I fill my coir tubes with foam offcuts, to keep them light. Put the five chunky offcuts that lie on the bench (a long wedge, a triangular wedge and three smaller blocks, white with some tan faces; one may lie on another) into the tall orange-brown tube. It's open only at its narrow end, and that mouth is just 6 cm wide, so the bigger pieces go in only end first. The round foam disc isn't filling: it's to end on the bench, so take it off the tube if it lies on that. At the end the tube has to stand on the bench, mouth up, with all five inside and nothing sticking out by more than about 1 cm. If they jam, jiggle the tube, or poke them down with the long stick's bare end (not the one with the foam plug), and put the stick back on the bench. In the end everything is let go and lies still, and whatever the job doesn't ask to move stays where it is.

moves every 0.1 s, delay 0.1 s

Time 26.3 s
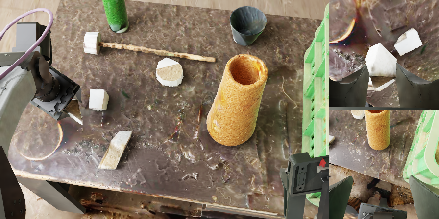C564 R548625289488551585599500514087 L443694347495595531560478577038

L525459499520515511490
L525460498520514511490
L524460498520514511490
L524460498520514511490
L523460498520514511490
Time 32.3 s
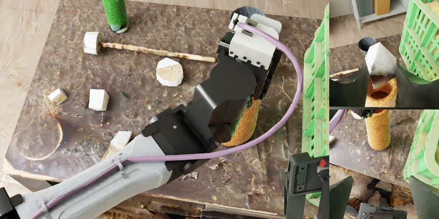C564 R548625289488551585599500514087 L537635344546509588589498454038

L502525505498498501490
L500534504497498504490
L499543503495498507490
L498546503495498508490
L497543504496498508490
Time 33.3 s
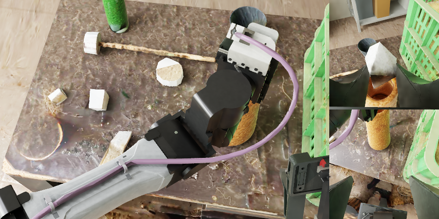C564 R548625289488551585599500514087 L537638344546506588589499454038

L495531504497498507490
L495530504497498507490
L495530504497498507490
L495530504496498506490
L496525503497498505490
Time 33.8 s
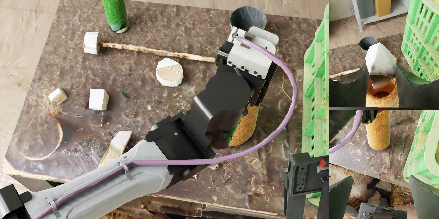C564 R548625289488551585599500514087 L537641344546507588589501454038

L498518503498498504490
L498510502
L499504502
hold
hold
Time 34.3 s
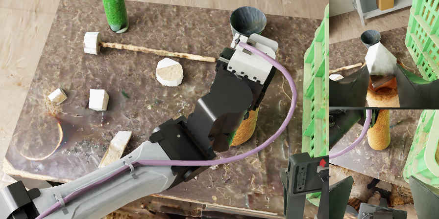C564 R548625289488551585599500514087 L536646345544511589589504455038

hold
L500500500500500500522
L500500500500500500522
L500500500500500500519
hold
hold
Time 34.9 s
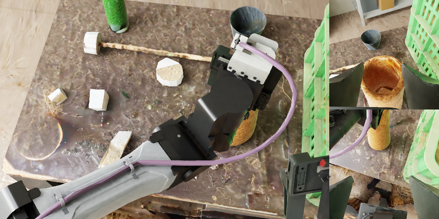C564 R548625289488551585599500514087 L536646345544511589589504455059

hold
hold
L497493495
L495485491
L486476484
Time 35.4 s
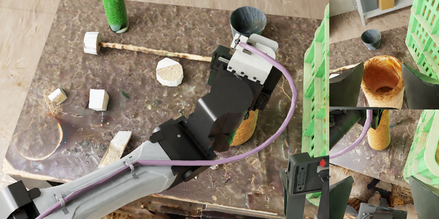C564 R548625289488551585599500514087 L536647345544512589589505455059

L477462480502500498500
L470456491504499499500
L466458505504498500500
L471470512503499502500
L469474519503499502500
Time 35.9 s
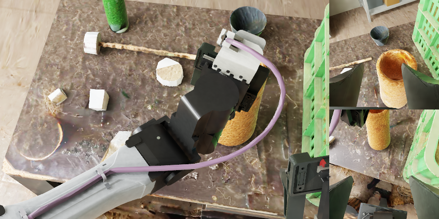C564 R548625289488551585599500514087 L527642343540516590590509458059

L469470518504501502500
L468466518504501501500
L466468515503502501500
L466472512502503502500
L467476510502504502500
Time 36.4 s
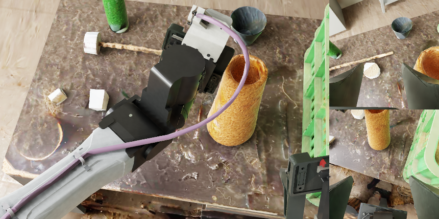C564 R548625289488551585599500514087 L511645352534524591591518462059

L468483508500505502500
L469492505498505503500
L470498503497505503500
L472505501495506504500
L473513499492506505500
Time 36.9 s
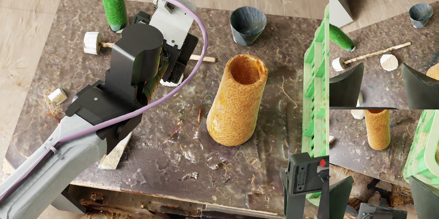C564 R548625289488551585599500514087 L496648358532533589589522460059

L474516498491506505500
L476518499491507504500
L476522500489507504500
L479523500489507504500
L480525502487507505505
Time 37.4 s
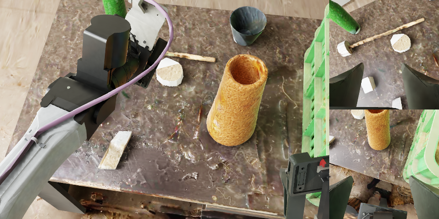C564 R548625289488551585599500514087 L483658359530549582586523455059

L479525504487507505505
L482516507490506503500
L482506511492507502500
L480503512492507503500
L480502513493507502500
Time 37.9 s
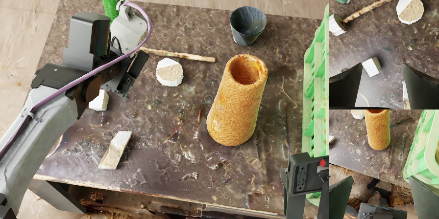C564 R548625289488551585599500514087 L471674359527570566582519446063

L478505513492507503500
L476505512492507503500
L475504513493507503500
L472505513493508503500
L471505513493508503500
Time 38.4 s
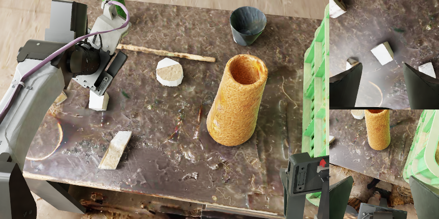C564 R548625289488551585599500514087 L458683360523584550579514440063

L470506512494508503500
L470507511494508504500
L469507510493509504500
L468507510493509504500
L469508511494508504500
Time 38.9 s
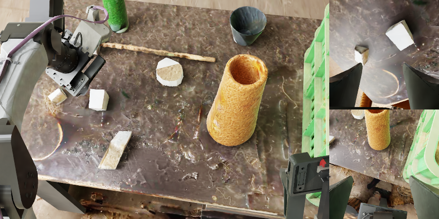C564 R548625289488551585599500514087 L443691361519593532574508433063

L473508511495508503500
L477506510496507503500
L480503509497505503500
L485499509499504502500
L488498509499503502500
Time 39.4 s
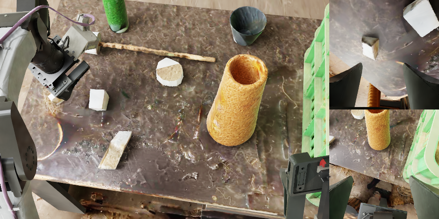C564 R548625289488551585599500514087 L432698361516597518568502427063

L489498509499502502500
L490498509
L491498508500501501500
L491497507499501501500
L491498507
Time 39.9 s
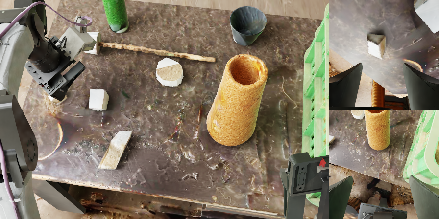C564 R548625289488551585599500514087 L429700362514598513566501425063

L491499507500500501500
L493497506
L496495507
L498493506
L499492506
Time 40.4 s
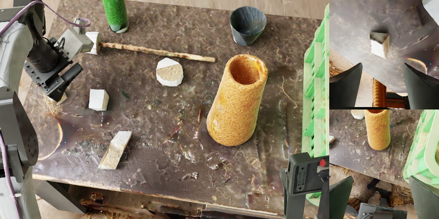C564 R548625289488551585599500514087 L427702363513599511566500425063

L499492506
L499492506
L499494505
L500497502
hold
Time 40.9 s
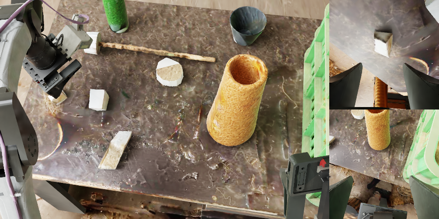C564 R548625289488551585599500514087 L426700364512598513566501425063

hold
hold
hold
L503513501
L503525502499500499500
L505535500
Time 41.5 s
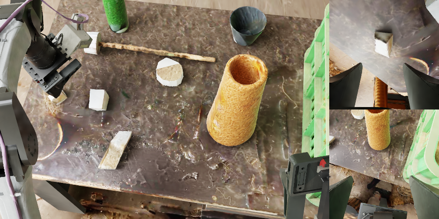C564 R548625289488551585599500514087 L426701365513598514566502425063

L507543495495500499500
L507536493495500499500
L507527493496500499500
L506516494
L506511494
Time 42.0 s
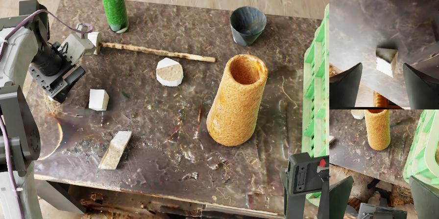C564 R548625289488551585599500514087 L426711366513598512566501425063

L506510494
L506510493
L506509493
L506509493
L504506495499500500460
L503503498500500500460
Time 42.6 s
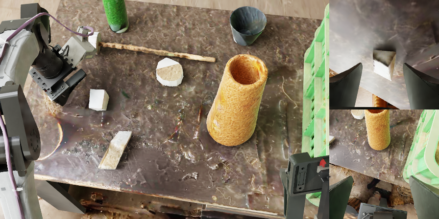C564 R548625289488551585599500514087 L426713365514598511566499425054

L503500499500500500460
L503498500500500500470
L503498500500500500470
L502498500500500500470
L503489500
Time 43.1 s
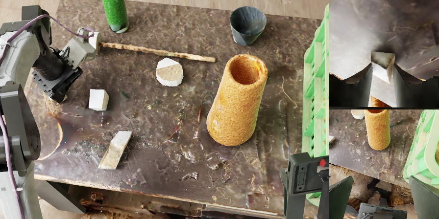C564 R548625289488551585599500514087 L427714365514598511567499426030

L504480499501500499490
L516467499505500497490
L527454500509500494490
L541443498514500490490
L549438495517499487490
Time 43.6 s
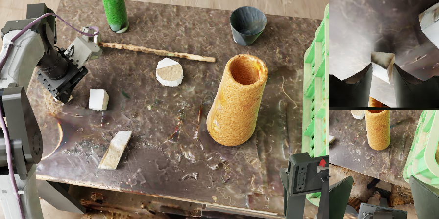C564 R548625289488551585599500514087 L433710363517598511566497425030

L553441494518499485490
L555446491516498484490
L555449489515498484490
L555450488515498484490
L554449487515498483490
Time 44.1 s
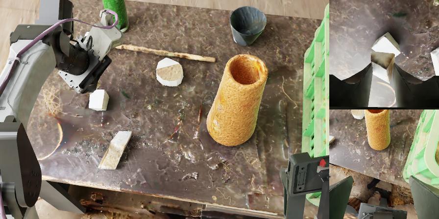C564 R548625289488551585599500514087 L455691360533589532565503424030

L553448486514498483490
L552448485514497483490
L552449484514497483490
L550450482513498483490
L548451482513498483490
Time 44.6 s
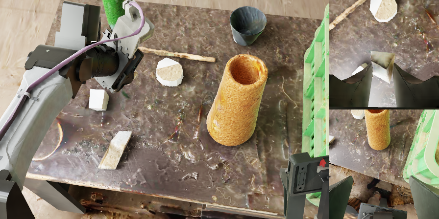C564 R548625289488551585599500514087 L479673356550571550566507425030

L547451483513498483490
L546451482513497483490
L544452483513496483490
L542453484513495483490
L541455485513495483490
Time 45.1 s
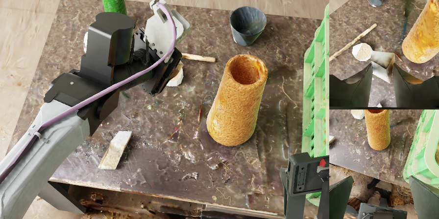C564 R548625289488551585599500514087 L503655350566545560564507424030

L541457486512495483490
L527467490509494488490
L511477496505493492490
L500483501504493495490
L498483503504494496490
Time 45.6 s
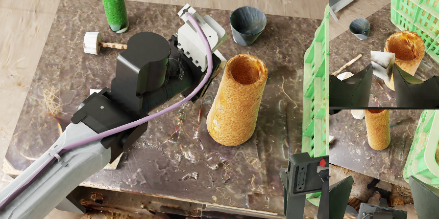C564 R548625289488551585599500514087 L520645344573525564565505424030

L499484501505495496490
L500483501505496496490
L500485501505496497490
L499485501504496497490
L497487502504496498490
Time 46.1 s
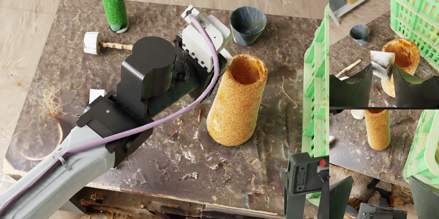C564 R548625289488551585599500514087 L523642343573520565566505425030

L495489503503496498490
L494489504503496498490
L494490503502496499490
L494491503502497499490
L494490503503497499490
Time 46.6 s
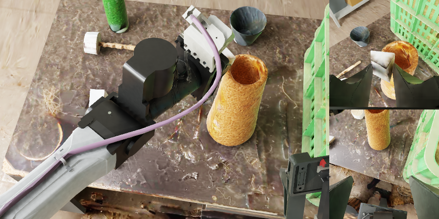C564 R548625289488551585599500514087 L523641343572519566567505426030

L494491502502497499490
L495491502502498499490
L496492501
L498494501
L498496501
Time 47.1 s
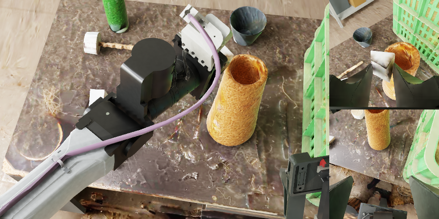C564 R548625289488551585599500514087 L522640344571518568568506427030

L499498501
L500498501
L500498500
hold
L500498500
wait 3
L501498500
hold
L514499500
L528500500501500500490
L536504502
L538514504
L526522506498498502490
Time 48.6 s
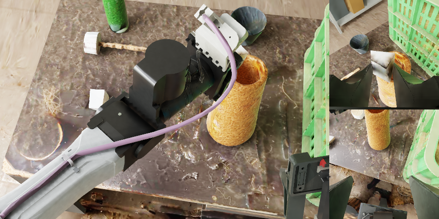C564 R548625289488551585599500514087 L530638342573515567567507426030

L517521507498498502490
L509518507
L506520506
L505521504498498502490
L504524503497499503490
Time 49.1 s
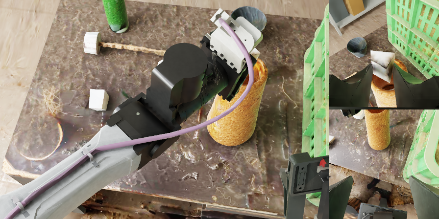C564 R548625289488551585599500514087 L534639344572512568568508427030

L504527502495499504490
L504529501495499505490
L505528501495499505490
L505529501495500505490
L504526501495500504490
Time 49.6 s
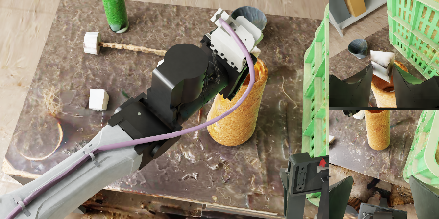C564 R548625289488551585599500514087 L534640345571512569569508428030

L502517500497500503490
L501507499498500501522
L500501499500500500522
L500500500500500500519
hold
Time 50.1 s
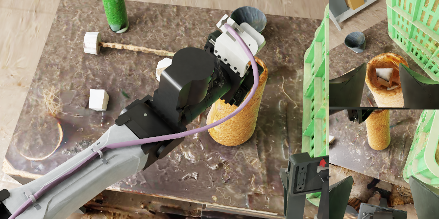C564 R548625289488551585599500514087 L535645345571517569569508428050

hold
hold
hold
L496492496
L492484493
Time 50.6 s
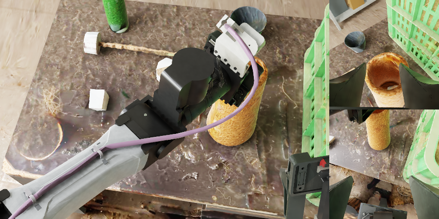C564 R548625289488551585599500514087 L535646345571517569569508428051

L480476488500499500500
L470462485502498498500
L471457487504498496500
L467465498503496497505
L460480510499494501505
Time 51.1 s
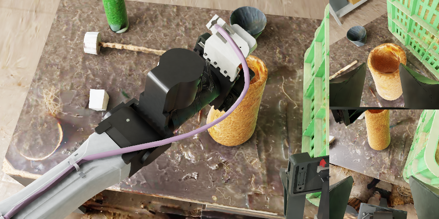C564 R548625289488551585599500514087 L529641339570521568569507428052

L458486516497493502500
L459481519498492502500
L462473519499491501500
L466467518502492500500
L469476520500490502506
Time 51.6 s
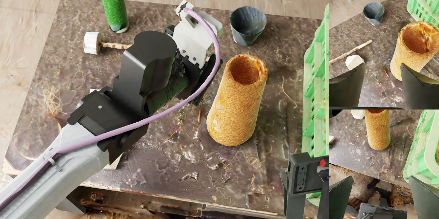C564 R548625289488551585599500514087 L513646345558537573576507436055

L469490522497488505506
L478490520499490504500
L481503521497489505500
L483513521495488507500
L485507519497490505500
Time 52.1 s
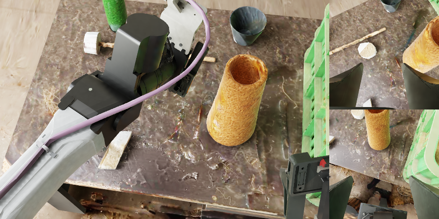C564 R548625289488551585599500514087 L504649349546549575582509444060

L486511519496489505506
L486514517494489505506
L488511517495490504500
L487517516493489503500
L486519516493489503500
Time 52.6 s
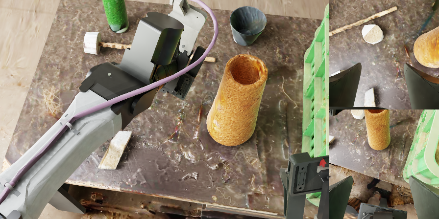C564 R548625289488551585599500514087 L500663352531564571586512451066

L487516515494490502500
L484519515492489502505
L481520514491489501505
L482515515493490500500
L479515515492490500500
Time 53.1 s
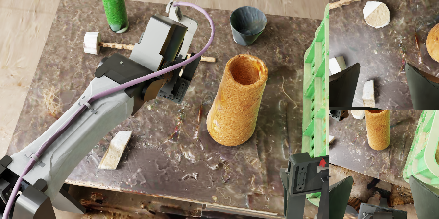C564 R548625289488551585599500514087 L495677353519577561590511459070

L476515515490490499500
L478512515492490498500
L475512514491491497500
L473511514490491497500
L473509515491491496500
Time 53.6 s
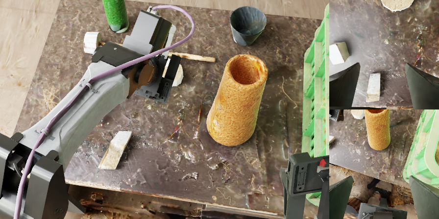C564 R548625289488551585599500514087 L484688354508587548595509469070

L470509516492491496500
L468509515491492496500
L467508515492492496500
L466507515492492496500
L468505514493493497500
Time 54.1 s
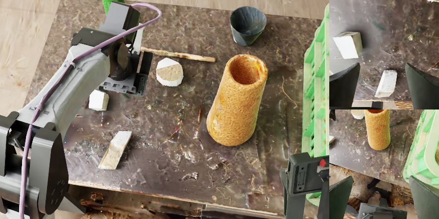C564 R548625289488551585599500514087 L469695356503594533598504481070

L473503514495495497500
L477502514496496497500
L484499512498498497500
L486498512499498497500
L488497511499499498500
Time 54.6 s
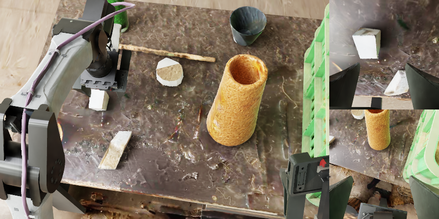C564 R548625289488551585599500514087 L459699357501597522599502489070

L488497511499499498500
L488498511500499498500
L488498510500499498500
L488498510500499498500
L488498510500499498500
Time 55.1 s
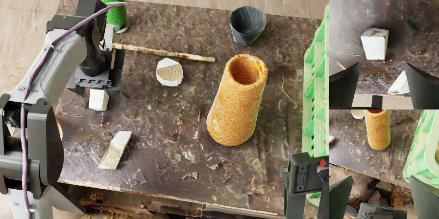C564 R548625289488551585599500514087 L456701358500598518600501491070

L490497510500499499500
L493496509
L496495509
L496494509503500498500
L496494509503500498500
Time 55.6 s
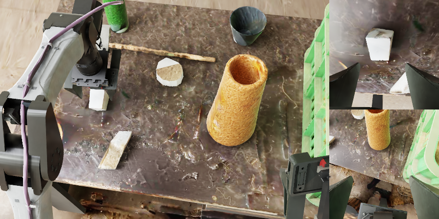C564 R548625289488551585599500514087 L454702358500599516600501492070

L496494509503500498500
L496495508
L498497505
L500499502
hold
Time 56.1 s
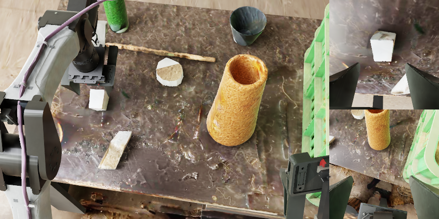C564 R548625289488551585599500514087 L453700360501598518600500493070

hold
hold
hold
L500512505
L500525508500501500500
L500534506
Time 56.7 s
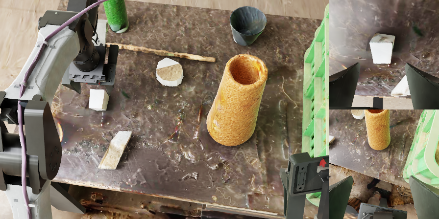C564 R548625289488551585599500514087 L453701362502598520600499492070

L499538500496500501500
L498532495496500501500
L497527491495500501500
L497519489495500501500
L497513489496500501500
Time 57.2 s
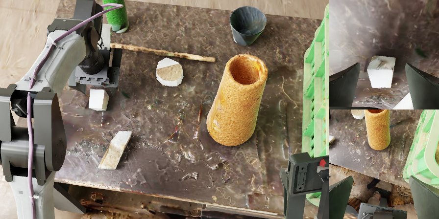C564 R548625289488551585599500514087 L454711366502598521600499491070

L497511489496500501500
L498510489496500501500
L498510490496499501500
L497510490496499501500
L498508492497499501460
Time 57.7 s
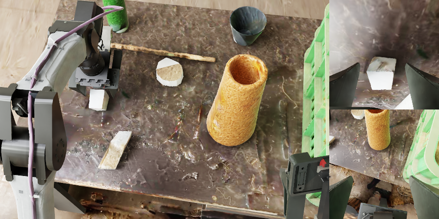C564 R548625289488551585599500514087 L454712365502598520600499491070

L498505494498499500460
L499502497499500500460
L498502498499499501465
L499502498499500501468
L498502498500500501469
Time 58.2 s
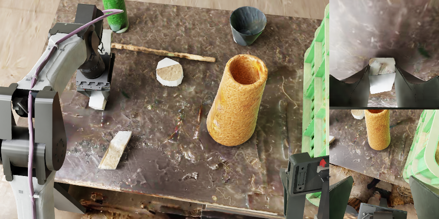C564 R548625289488551585599500514087 L454713364503598518600499491032

L498502498500500501469
L499493498
L500484497
L508470494505501498490
L516456493510503496490
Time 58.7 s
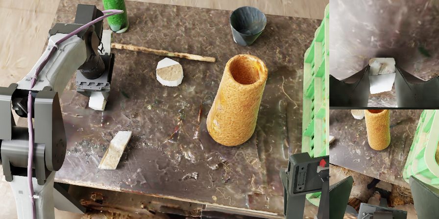C564 R548625289488551585599500514087 L454713363503599517600499491032

L528444492518505493490
L537434494525507491490
L546432489526509489490
L548436484524509488490
L545442483522509487490
